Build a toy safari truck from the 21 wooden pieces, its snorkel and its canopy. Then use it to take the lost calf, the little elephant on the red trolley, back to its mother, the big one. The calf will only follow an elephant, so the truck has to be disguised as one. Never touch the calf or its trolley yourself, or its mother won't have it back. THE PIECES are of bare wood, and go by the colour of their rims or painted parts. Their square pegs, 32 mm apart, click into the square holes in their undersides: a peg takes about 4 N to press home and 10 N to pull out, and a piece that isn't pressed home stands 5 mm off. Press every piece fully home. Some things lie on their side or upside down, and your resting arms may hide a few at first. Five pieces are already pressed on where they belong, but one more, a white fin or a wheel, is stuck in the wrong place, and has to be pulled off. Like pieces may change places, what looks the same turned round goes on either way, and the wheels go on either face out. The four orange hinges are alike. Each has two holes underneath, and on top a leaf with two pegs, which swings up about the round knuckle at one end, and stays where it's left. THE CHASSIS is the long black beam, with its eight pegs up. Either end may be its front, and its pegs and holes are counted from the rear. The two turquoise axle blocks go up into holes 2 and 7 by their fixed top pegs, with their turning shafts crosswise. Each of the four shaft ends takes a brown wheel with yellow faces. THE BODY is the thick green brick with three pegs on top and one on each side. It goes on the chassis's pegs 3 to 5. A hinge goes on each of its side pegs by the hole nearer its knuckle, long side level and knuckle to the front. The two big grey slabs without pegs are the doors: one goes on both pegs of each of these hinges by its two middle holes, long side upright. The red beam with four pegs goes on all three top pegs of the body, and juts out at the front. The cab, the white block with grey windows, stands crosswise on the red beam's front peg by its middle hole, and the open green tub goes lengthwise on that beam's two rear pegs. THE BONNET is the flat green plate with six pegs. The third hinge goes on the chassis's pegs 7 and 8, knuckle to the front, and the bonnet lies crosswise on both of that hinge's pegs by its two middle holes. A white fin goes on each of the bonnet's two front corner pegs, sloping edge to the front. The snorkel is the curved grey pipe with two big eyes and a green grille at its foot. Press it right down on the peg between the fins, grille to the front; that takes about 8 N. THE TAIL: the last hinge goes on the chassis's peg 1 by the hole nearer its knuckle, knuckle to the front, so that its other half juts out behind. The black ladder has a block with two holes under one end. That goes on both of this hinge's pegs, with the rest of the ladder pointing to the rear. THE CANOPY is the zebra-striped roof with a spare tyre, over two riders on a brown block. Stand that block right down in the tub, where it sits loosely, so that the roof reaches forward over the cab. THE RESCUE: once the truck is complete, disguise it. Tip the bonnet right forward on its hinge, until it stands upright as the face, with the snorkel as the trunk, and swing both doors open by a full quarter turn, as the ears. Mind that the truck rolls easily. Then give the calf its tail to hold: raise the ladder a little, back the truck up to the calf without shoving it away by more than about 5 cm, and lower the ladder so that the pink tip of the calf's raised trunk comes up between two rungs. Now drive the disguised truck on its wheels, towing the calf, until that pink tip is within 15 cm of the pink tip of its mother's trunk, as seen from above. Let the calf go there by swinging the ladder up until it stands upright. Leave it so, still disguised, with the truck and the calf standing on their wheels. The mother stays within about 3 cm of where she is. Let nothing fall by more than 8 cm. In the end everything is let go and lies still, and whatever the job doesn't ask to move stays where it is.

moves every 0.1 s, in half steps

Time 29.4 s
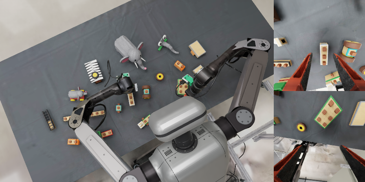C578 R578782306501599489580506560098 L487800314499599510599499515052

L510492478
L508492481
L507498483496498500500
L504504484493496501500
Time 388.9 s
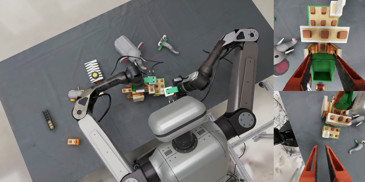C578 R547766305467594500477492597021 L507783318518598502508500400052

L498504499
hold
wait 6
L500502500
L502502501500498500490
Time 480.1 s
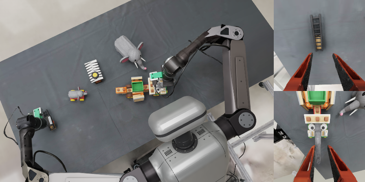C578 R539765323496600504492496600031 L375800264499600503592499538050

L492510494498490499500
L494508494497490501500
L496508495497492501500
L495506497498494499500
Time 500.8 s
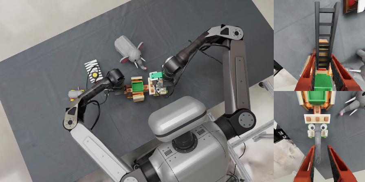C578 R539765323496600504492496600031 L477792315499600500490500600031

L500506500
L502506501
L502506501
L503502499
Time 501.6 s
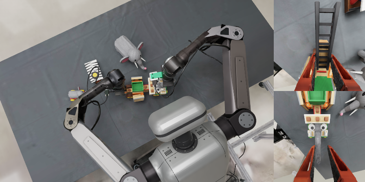C578 R539765323496600504492496600031 L478794315498600500490500599031

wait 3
L500504500
L501510498
L500514496498498499490
L501516494
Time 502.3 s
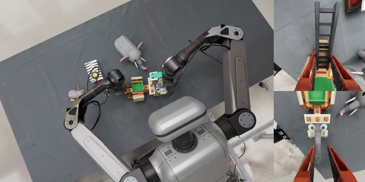C578 R539765323496600504492496600031 L478795315498600500490500599031

L502518492
L502520492
L503522490496500498490
L504524488
L505526487495498497490
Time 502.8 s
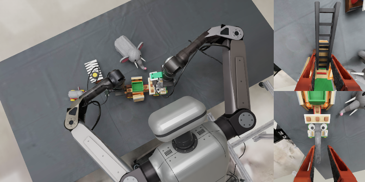C578 R539765323496600504492496600031 L478796315498600500490500599031

L506528485495498497490
L505524487495498497490
L505524487495498497490
L506524485495498497490
L504514493496500498490
L501504498498500499490
L502500501500500500490
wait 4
R502490501505496503500 L498500499500500500515
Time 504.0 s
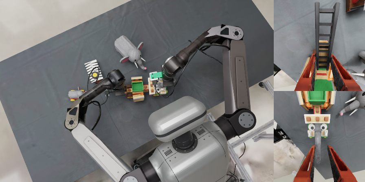C578 R539765323496600504491496600031 L478796315498600500490500599032

R504478500510492503500 L500500500500500500515
R504474500510492503500 L500500500500500500512
R509474500509494505500 L500490500
R517476498509492505500 L500482500
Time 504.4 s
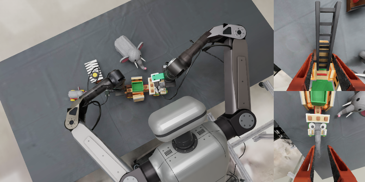C578 R540762322494599508487491599031 L478796315499600499490500599045

R522476498512492504500 L499476502
R522474498512492504500 L498470504
R514482499507494504500 L500478500
R518486501505496503500 L497478501
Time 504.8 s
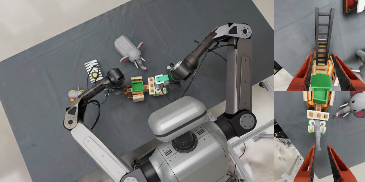C578 R544758321491599514481485597031 L478792315499600500489500599045

R524490497506494501500 L496474500502504501500
R528490495508494502500 L492466502504504502500
R529490493508494502500 L492466502504504502500
R530490495506494501500 L494468503504506502500
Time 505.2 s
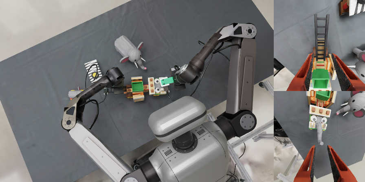C578 R549756319490598517477481595031 L477787316498600502491498600045

R527490496506494501500 L495470502504506502500
R526496498504496500500 L486476504502502501519
R524500497 L477480508502500501519
R522502496502498501500 L473482513502498501511
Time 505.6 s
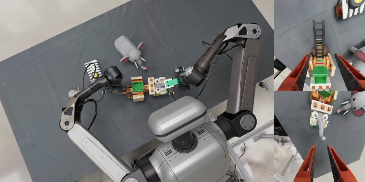C578 R553756318489598519474479594031 L475784316498600503494497600061

R523502494 L472482514
R523504494500498500500 L474482515504498502500
R522504496501498498500 L474482515
R522504496 L474480515504498502500
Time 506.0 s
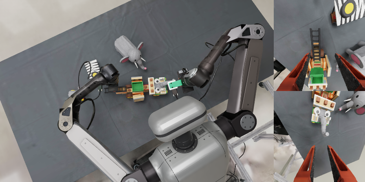C578 R557757317489597519472478594031 L470781319496600504493496600062

R518502496 L477482513
R517506498 L477488513503496499500
R515508497498502499500 L475492514503494499500
R517512498496502498500 L469492515502494501500
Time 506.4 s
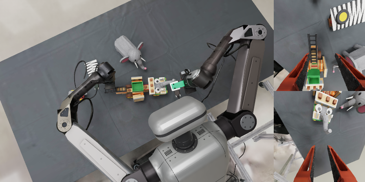C578 R560757316489597519472478593031 L465779322496600505490495599062

R515512497494502499500 L471490516502494501500
R516514495494502499500 L471490516500494500500
R516514495495504497500 L471490516501494498500
R517514493495502497500 L473490517503494499500
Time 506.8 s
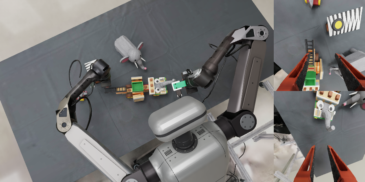C578 R563759316490598517473481594031 L460779325496600505487495599062

R514514494495502497500 L475490516503494499500
R512516495495504497500 L474492515500494500500
R509516496492506498500 L474494515500492500500
R506518497492506498500 L474496515500492500500
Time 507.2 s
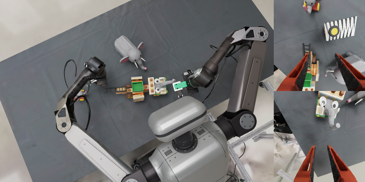C578 R565762315492599514475485596031 L454778327495600505481494598062

R507518499493506496500 L475496516501494498500
R505518498491506495500 L475496516501494498500
R504516497490508497500 L475496516501492498500
R505516498492508498500 L477496517501492498500
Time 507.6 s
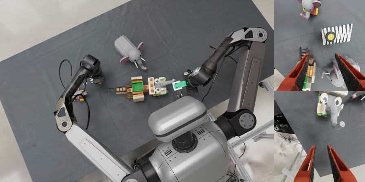C578 R566764315494599510478489597031 L449778330496600504476495597062

R505514498495504497500 L486496513
R503508499 L486500513500496500500
L483502516498494499500
L477504517499492497500
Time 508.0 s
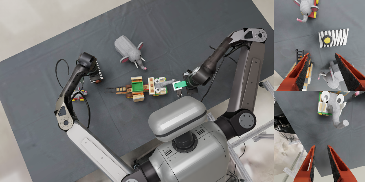C578 R566765314495600508479491597031 L444779333496600504472495596062

L479506514499492497500
L482508513499492497500
L483506514499492497500
L492502511
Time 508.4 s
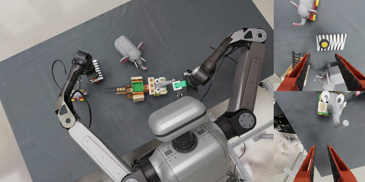C578 R566765314495600508479491597031 L440780335497600503467496594062

L495506509498498499500
L496510507499498497500
L494514506499496497500
L494510506499496497500
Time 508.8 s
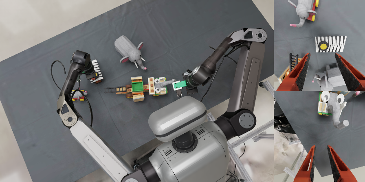C578 R566765314495600508479492597031 L438782335498600502465498594062

L495508509498496499500
L498508508
L499508506499498497500
L497506505
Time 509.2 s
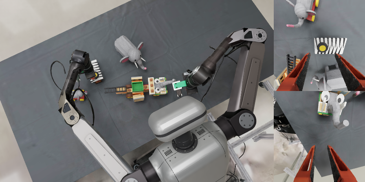C578 R566765314495600508479492597031 L437785336499600500463499593062

L497504505499498497500
L502504505
L505506503
L504506502
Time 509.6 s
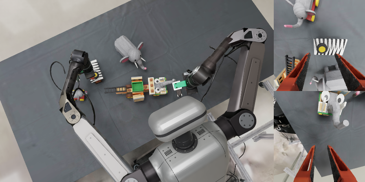C578 R566765314495600508479492597031 L436786337499600500462500592062

L504504502
L503504504
L503502504
L503504504
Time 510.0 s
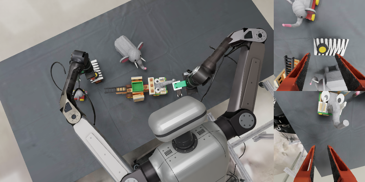C578 R566765314495600508479492597031 L437787337500600499462500592062

L501502503
L501504503
L501504503
L501504503
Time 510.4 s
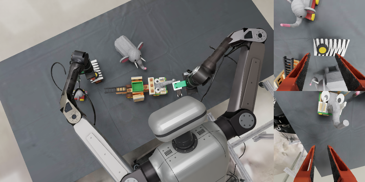C578 R566765314495600508479492597031 L437788337500600499462501592062

L501502503
L501502503
L501502503
L501504503
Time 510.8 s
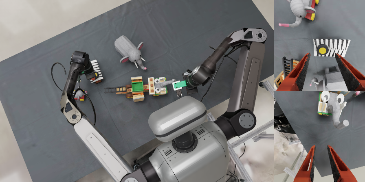C578 R566765314495600508479492597031 L437789337500600499462500592062

hold
hold
L503496504
L501496503
L501496503
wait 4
L503510504
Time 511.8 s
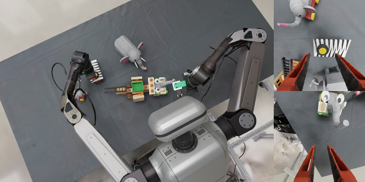C578 R566765314495600508479492597031 L437789337500600500462500592062

L505524503
L505530503500498500500
L504522500
L502520501
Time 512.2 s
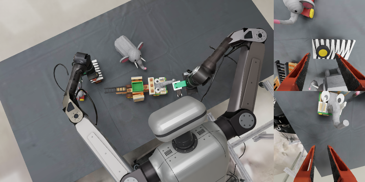C578 R566765314495600508479492597031 L438794337500600500462500592062

L501524503
L502530501
L503532499
L503528499
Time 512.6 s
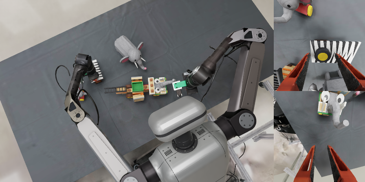C578 R566765314495600508479492597031 L438799338500600500461500592062

L500516500501500503468
L500506500500500500468
L500500500500500500479
L500500500500500500488
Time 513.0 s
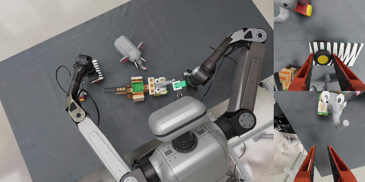C578 R566765314495600508479492597031 L437800338499600500461500592044

L502500501500500500488
L500500500500500500488
L502486501
L503476499
L500468500
L496468503
L494464503502502501490
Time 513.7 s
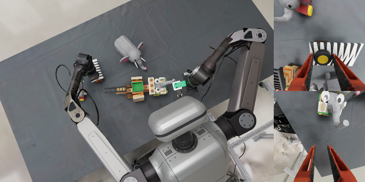C578 R566765314495600508479492597031 L438797337499600500462500593044

L498464499503506499490
L502460501503508499490
L499458502502510501490
L497466501502506501490
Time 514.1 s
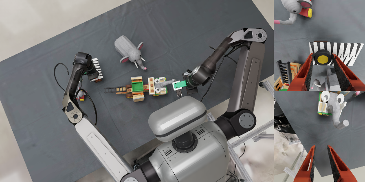C578 R566765314495600508479492597031 L439792337500600501467499595044

L505470498503512499490
L510470494503518499490
L512466495504520500490
L511464497504518500490
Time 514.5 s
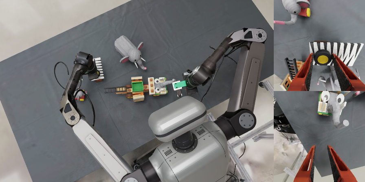C578 R566765314495600508479492597031 L442788337501600502479498598044

L512466495503518499490
L514468494503518499490
L517470493502520501490
L519470494502520501490
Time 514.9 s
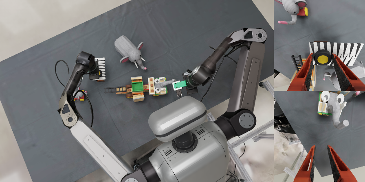C578 R566765314495600508479492597031 L446784335502600503493497600044

L519470494502520501490
L519470494504520500490
L517470493504518500490
L517470493502518501490
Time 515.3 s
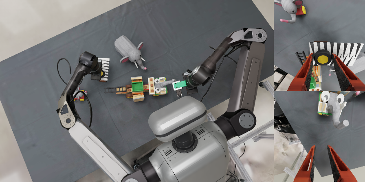C578 R566765314495600508479492597031 L450780334503600504506495600044

L511476497502512501490
L514478496502512501490
L519478494502516501490
L522472493502518501490
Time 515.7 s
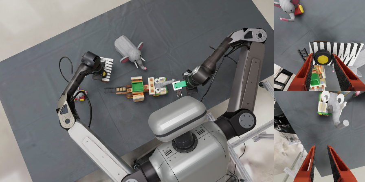C578 R566765314495600508479492597031 L454778333503600505517495598044

L520470493504518502490
L512476495504514502490
L513480493502514501490
L517478493502516501490
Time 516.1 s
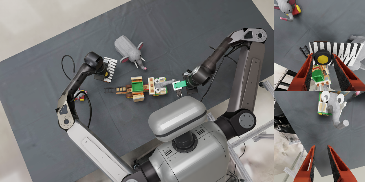C578 R566765314495600508479492597031 L458775332503600506527494596044

L522474493502518501490
L522472493504518502490
L516478495502514501490
L517480493502514501490
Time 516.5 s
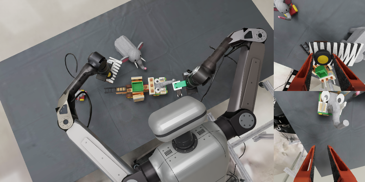C578 R566765314495600508479492597031 L462772331504600506538493592044

L519478494501516503490
L524476493503518504490
L523474494503518504490
L519480494502516501490
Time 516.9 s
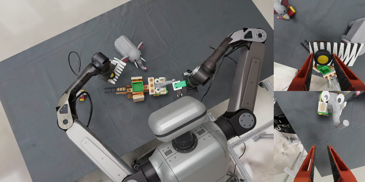C578 R566765314495600508479492597031 L466769329503600507549493587044

L519480494502514501490
L522480493501516503490
L524478493503518504490
L526476494503520504490
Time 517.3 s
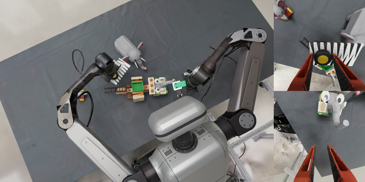C578 R566765314495600508479492597031 L470767328503600507557492582044

L521480495501516503490
L521482495501514503490
L523482492501516503490
L525480491501518503490
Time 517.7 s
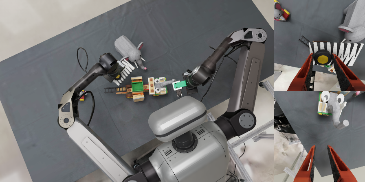C578 R566765314495600508479492597031 L475764326503600507567493574044

L527478492503520504490
L519482494503514504490
L519482494501514503490
L522482493500518504490
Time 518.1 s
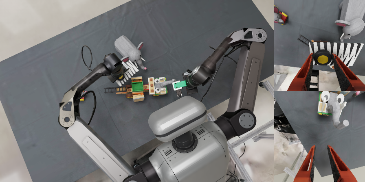C578 R566765314495600508479492597031 L479762325502600507575493566044

L527480492500520504490
L530480491503520504490
L520484493501514503490
L519484494501514503490
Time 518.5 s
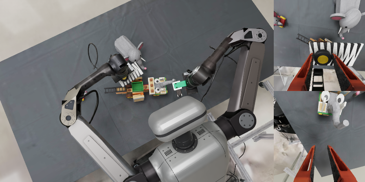C578 R566765314495600508479492597031 L484760324502600507581494558044

L522484493500516504490
L527482492502520505490
L530484491502520505490
L519488494501514503490
